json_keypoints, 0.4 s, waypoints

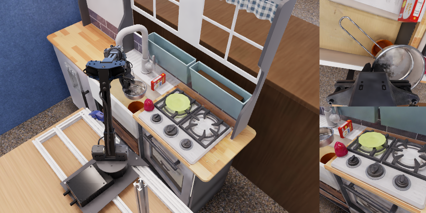R 238 252 54, 4 -11 -99, 27 -96 12, 7. Camera -178 -424 825, 43 49 -76, 75 -66 0
{"arm": {"points": [232.6, 266.0, 172.9, 234.1, 265.4, 52.2, 241.3, 239.4, 55.5]}}

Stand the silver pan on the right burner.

{"arm": {"points": [233.9, 214.0, 229.3, 237.9, 212.7, 109.0, 248.9, 196.1, 111.2]}}
